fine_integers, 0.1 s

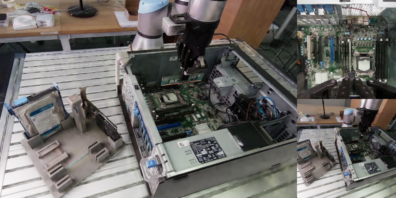R 393 -38 185, 0 0 -100, -100 1 0, 2. Camera 751 -300 512, -64 29 -71, 31 94 11
39341,-3787,18471,22125,-22300,-25,239

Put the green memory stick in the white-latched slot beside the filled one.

39173,-3335,9911,22089,-22334,-25,22
